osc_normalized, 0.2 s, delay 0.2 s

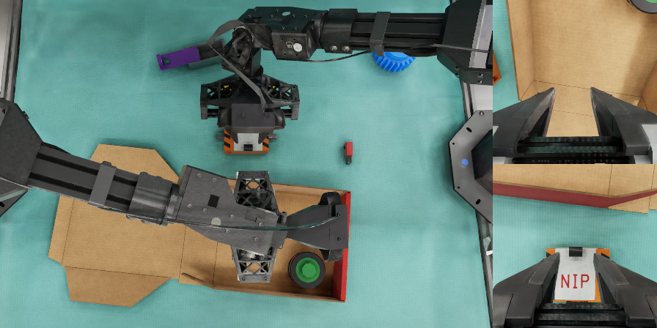R 43 -9 74, -49 1 -87, 0 100 1, 33. L -102 -10 95, 13 0 -99, -99 -1 -13, 35. Camera -160 13 786, 22 -2 -98, -1 -100 2

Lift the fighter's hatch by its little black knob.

[-0.005, -0.005, -0.038, -0.002, -0.005, 0.008, 0.02, 0.000, 0.000, 0.000, 0.000, 0.000, 0.000, -0.08]
